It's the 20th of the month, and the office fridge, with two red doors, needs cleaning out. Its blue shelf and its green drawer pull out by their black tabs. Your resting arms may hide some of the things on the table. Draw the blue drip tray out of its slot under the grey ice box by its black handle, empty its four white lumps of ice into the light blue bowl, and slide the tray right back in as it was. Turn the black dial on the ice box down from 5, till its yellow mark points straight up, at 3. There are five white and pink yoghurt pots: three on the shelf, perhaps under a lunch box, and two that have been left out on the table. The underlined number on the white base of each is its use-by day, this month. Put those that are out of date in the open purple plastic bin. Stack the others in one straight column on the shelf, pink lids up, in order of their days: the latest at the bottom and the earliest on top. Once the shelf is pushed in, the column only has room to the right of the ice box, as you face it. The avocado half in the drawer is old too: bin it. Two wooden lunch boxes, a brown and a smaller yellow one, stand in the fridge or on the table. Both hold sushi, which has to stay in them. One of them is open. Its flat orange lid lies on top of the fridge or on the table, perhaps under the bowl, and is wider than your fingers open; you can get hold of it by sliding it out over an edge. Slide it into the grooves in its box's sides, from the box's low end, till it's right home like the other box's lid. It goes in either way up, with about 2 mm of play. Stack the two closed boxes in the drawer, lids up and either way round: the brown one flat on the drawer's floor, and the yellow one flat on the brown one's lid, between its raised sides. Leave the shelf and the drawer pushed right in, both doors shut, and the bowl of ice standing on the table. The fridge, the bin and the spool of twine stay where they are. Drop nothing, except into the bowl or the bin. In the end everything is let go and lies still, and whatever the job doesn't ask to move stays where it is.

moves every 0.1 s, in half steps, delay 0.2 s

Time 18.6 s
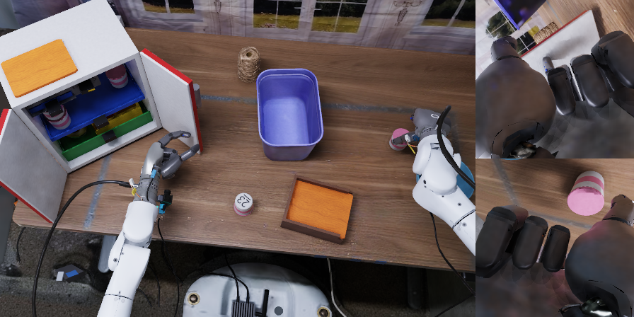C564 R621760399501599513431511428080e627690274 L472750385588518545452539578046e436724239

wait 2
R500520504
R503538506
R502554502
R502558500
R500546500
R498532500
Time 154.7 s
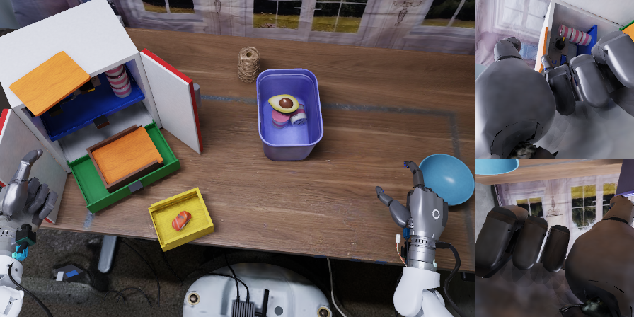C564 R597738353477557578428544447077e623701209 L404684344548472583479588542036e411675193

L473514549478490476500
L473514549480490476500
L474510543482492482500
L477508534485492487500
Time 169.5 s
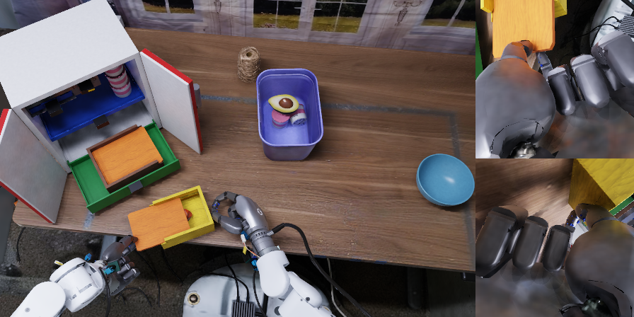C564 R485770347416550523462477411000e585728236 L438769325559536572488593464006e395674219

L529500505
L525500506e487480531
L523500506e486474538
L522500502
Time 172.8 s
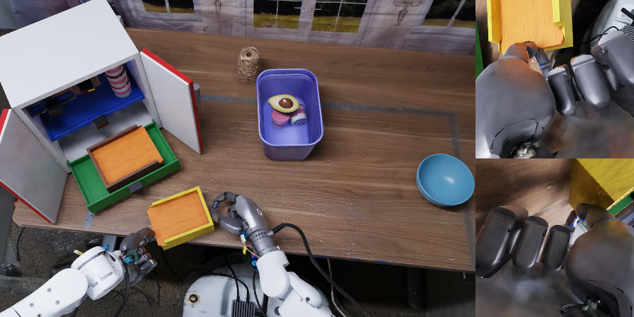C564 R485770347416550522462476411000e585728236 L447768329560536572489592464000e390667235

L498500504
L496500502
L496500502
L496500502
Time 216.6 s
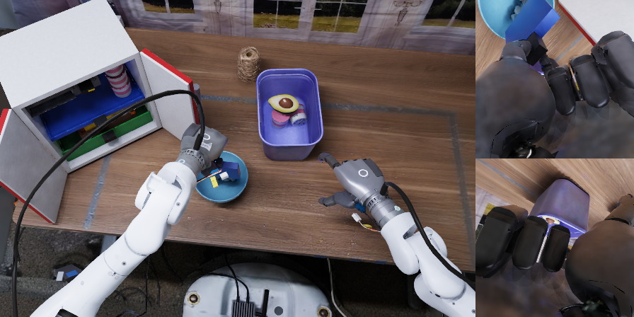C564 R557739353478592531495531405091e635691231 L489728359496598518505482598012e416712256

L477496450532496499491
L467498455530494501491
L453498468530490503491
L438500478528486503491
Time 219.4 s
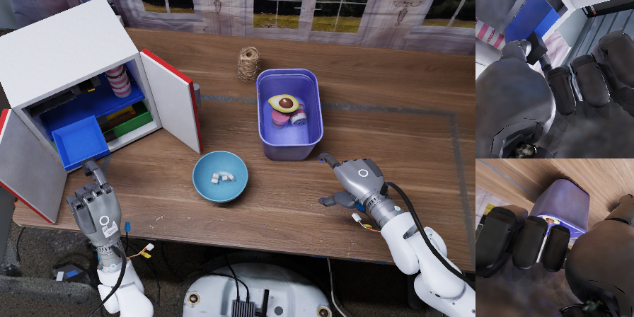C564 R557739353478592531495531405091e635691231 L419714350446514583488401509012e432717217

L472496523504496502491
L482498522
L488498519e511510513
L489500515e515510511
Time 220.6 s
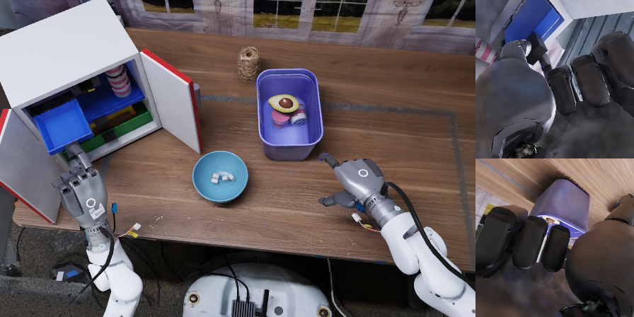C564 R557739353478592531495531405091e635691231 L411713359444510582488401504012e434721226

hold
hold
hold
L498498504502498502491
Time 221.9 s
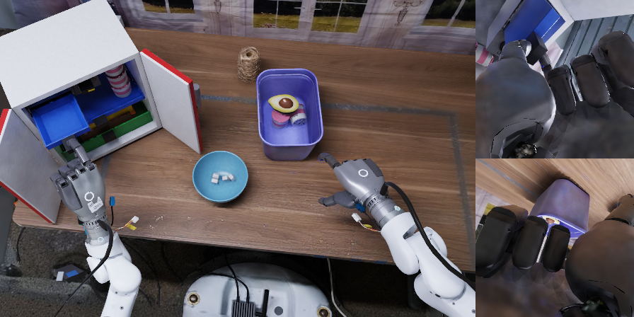C564 R557739353478592531495531405092e635691231 L409713363443508582490401502012e435723231

L495500509
hold
hold
hold
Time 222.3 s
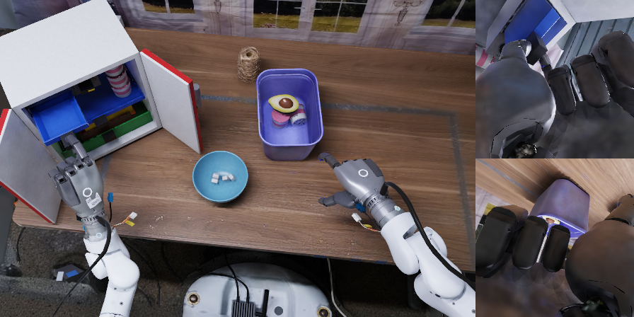C564 R557739353478592531495531405092e635691231 L407713365443508581489401502012e436724233

hold
L484500524
L471500549
L462498562
L463498558
L475498537
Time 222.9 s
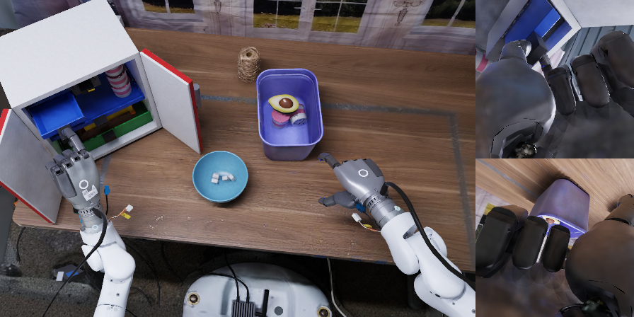C564 R557739353478592531495531405092e635691231 L403713373443508582489401502012e435724239

L481498530
L481500530
L481498530
L484498524
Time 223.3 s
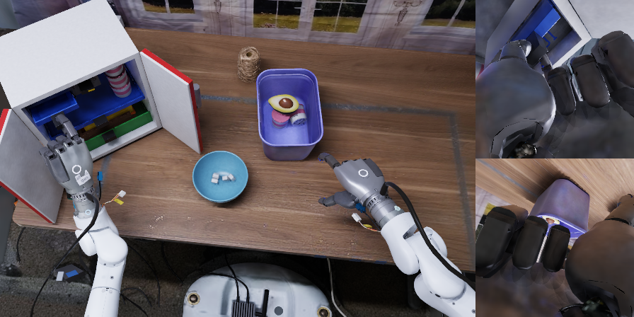C564 R557739353478592531495531405092e635691231 L398713380443508582489401502012e434724247

L490498517e510504517
L491500513e512504515
L489502511
L491500513
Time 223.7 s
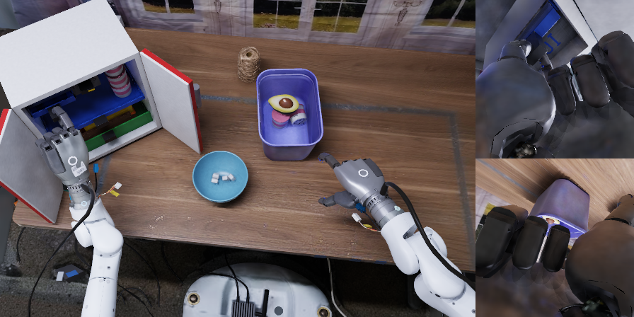C564 R557739353478592531495531405092e635691231 L396713384443508582489401502012e434724251

L493500513
L495500509
L495500507
L495500509
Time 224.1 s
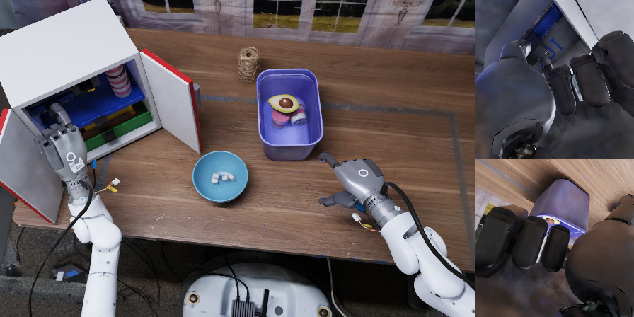C564 R557739353478592531495531405092e635691231 L395713386443508582489401502012e434724254

L494500505
hold
hold
hold
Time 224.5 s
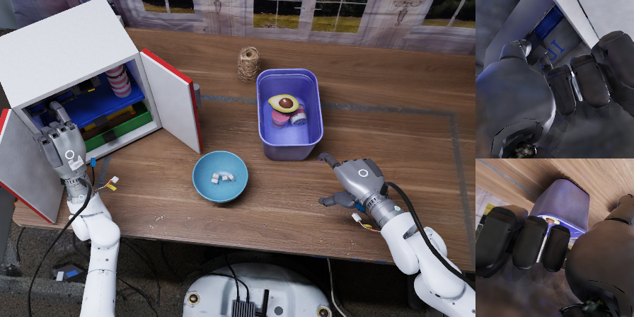C564 R557739353478592531495531405092e635691231 L394713387443508582489401502012e434724255

hold
L500502500
L500504502
L498504502500500500521
L500502502500500500521
L500502502500500500514
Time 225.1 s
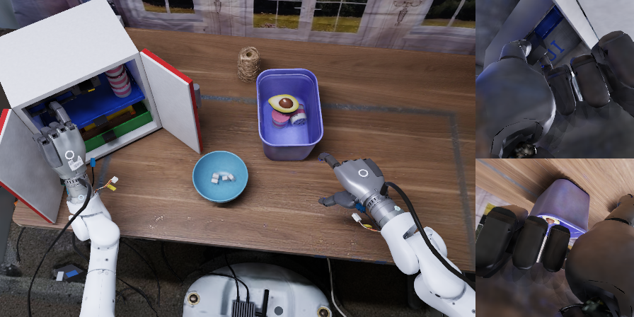C564 R557739353478592531495531405092e635691231 L394713387443507582490401502014e434724255

hold
hold
hold
hold
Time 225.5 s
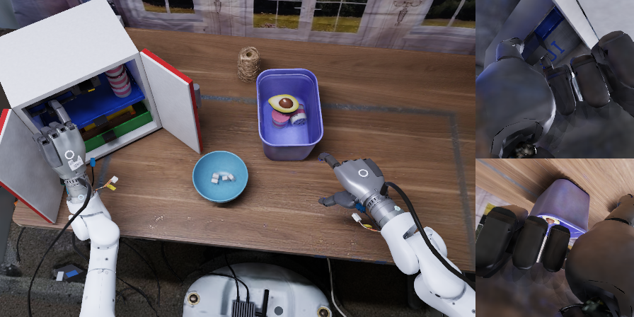C564 R557739353478592531495531405092e635691231 L394713388443507582490401502028e434724254

L516502474
L531502449
L526504457
L522500480493504511500
L525494491488506523500
L524494500487508529508
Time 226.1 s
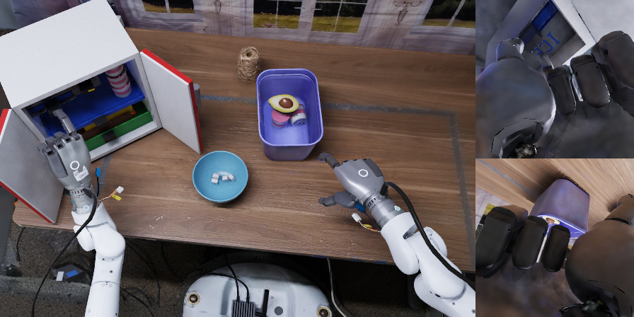C564 R557739353478592531495531405092e635691231 L399713381443507582492400503028e433724248

L523494508485510532508
L521492512485512534509
L523492512485512534506
L513498507490506519500
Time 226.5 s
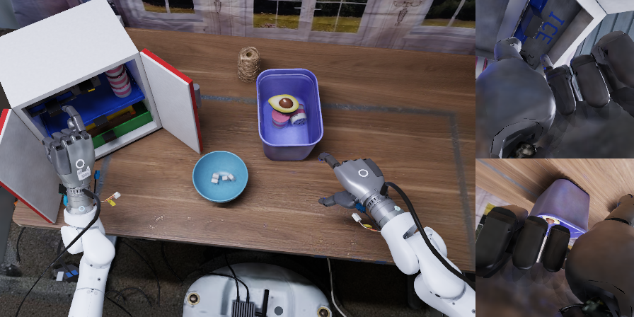C564 R557739353478592531495531405092e635691231 L404711382448503585516402513037e426720244

L511498505492506517505
L515498507490506521505
L513494507490506521500
L508496503495504511500
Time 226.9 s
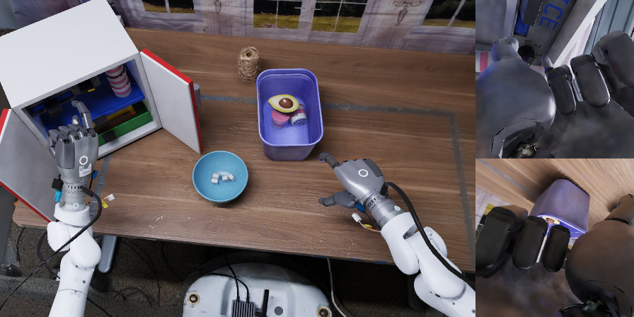C564 R557739353478592531495531405092e635691231 L406710384452502588532407519043e419716243

L508496503495504511506
L513498505491506515506
L513494507492506519500
L511494505494506517500
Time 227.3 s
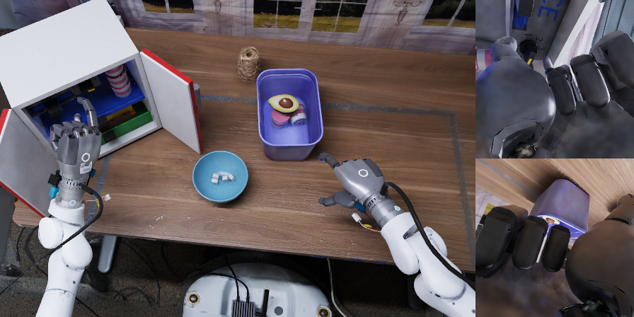C564 R557739353478592531495531405092e635691231 L409710386455502589541412523047e414712243

L504498502497504508500
hold
hold
hold
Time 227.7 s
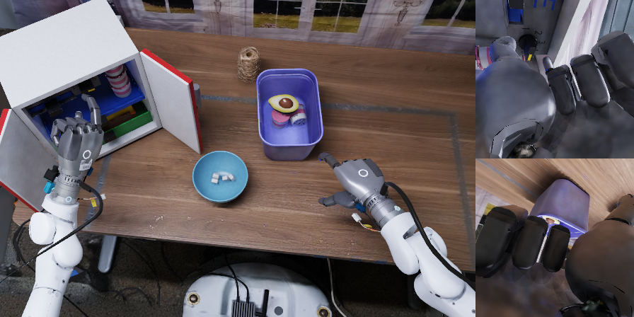C564 R557739353478592531495531405092e635691231 L410709386457501590548415524047e411709243

L488502521
L478500540
L478494538
L488498523
L493504513
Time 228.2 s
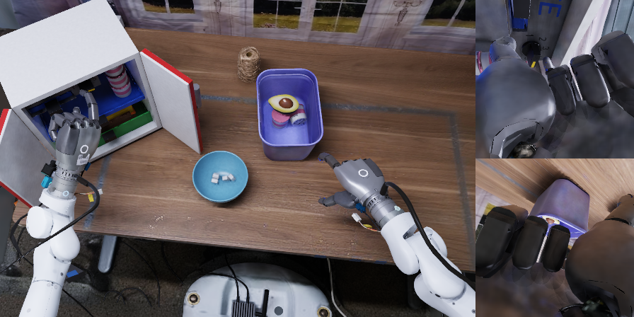C564 R557739353478592531495531405092e635691231 L406709392457501590548416524047e411710247

L490510503
L488514497
L489518495
L490518497
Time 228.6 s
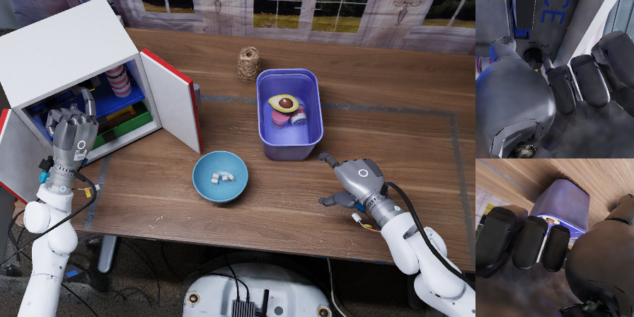C564 R557739353478592531495531405092e635691231 L405711393457501590549416523048e412710250

L494518499
L496516498e498498504
L498512500e496496502
L504514502
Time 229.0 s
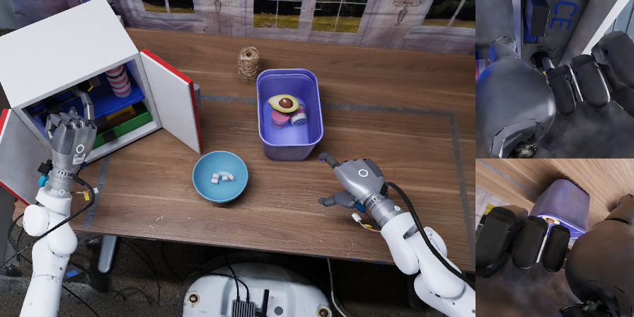C564 R557739353478592531495531405092e635691231 L403714392457501590548415524048e412711250

L506516501
L504512502
L504508502
hold
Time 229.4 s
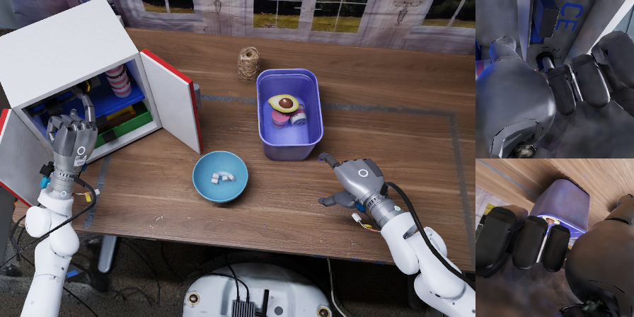C564 R557739353478592531495531405092e635691231 L404716392457501590548416524048e412711251

hold
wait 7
L502502502
L504506504
L502504502
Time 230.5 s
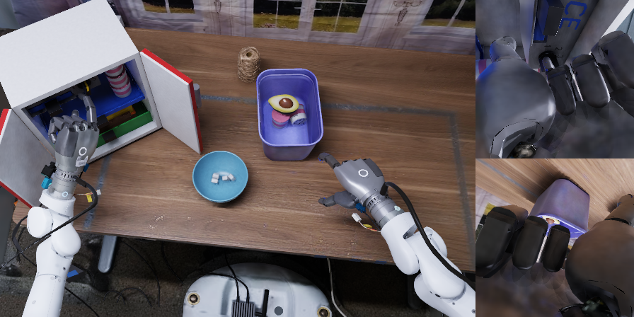C564 R557739353478592531495531405092e635691231 L404717392457501590548416524048e413711252

hold
hold
hold
R477492516500500504491 L498500498
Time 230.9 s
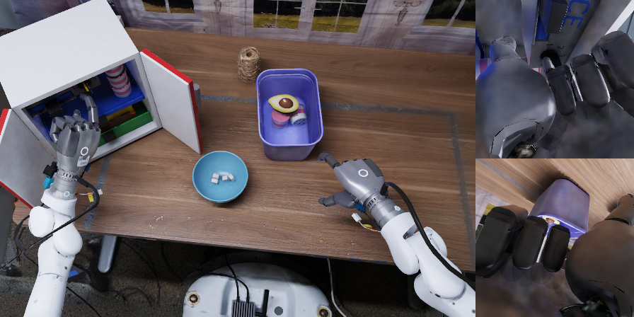C564 R557739353478592531495531405092e634693232 L405717393457501590548416524048e413711252

R453482535501498508491 L495498494
R442472546501496510500 L495498492
R459476536503498506500 L495498494
R459478534503498506490 L506496481
R450480539501498506490 L515494464
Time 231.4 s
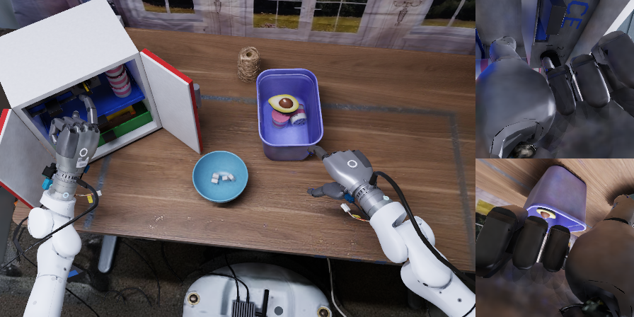C564 R548736359473591531495531405085e630700238 L404717392457501590548416524048e413711250

R442474546501496508500 L518496456498498498500
R459478534501498506500 L513496469
R461478534501498506489 L501476468499500492500
R452478539501498508489 L490458463498498484500
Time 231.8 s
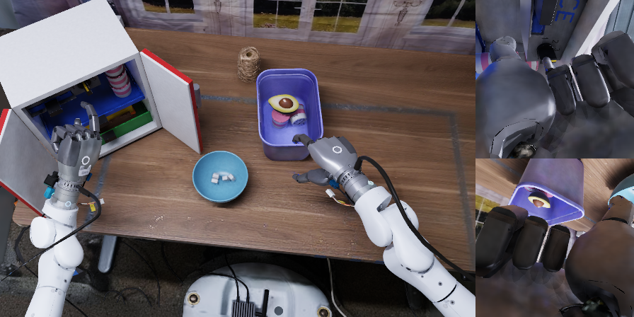C564 R539733366468590530495530405074e624706247 L407717385456502590547415525048e411709243

R442474546503496508500 L488450457496498482500e470460443
R459480532 L495466468497500488500e476466460
R461480532501498506490 L495464468497500488494
R452480539499498508490 L488456461494498480494
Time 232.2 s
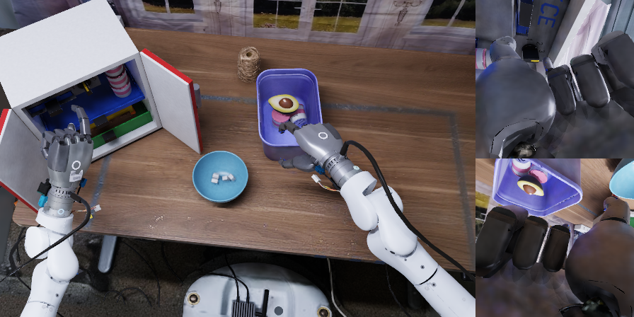C564 R530729373463588530496530405063e617710256 L405709378456508589538411527048e408704234

R442476546501498508500 L486444455496498478500
R461480532 L493458469499500486500
R461482532500498504490 L489462469497498486500
R454480539499496506490 L482456464494498482500
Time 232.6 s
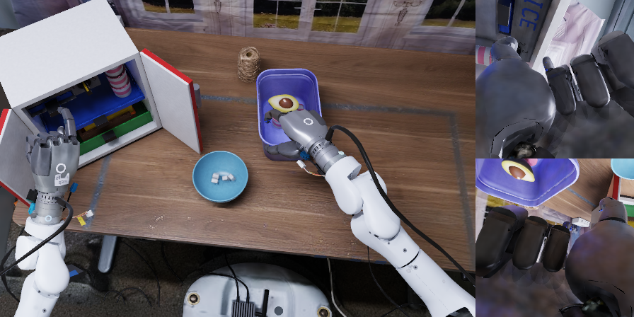C564 R520726379459586529495530405053e611712264 L402700371456517588525408530044e405698224

R442474544501496508500 L482446458496498480500
R461480532503498506500 L489462471499500488500
R459482532501498506490 L485466471499500490493
R452480539501498506490 L475464466496500484493
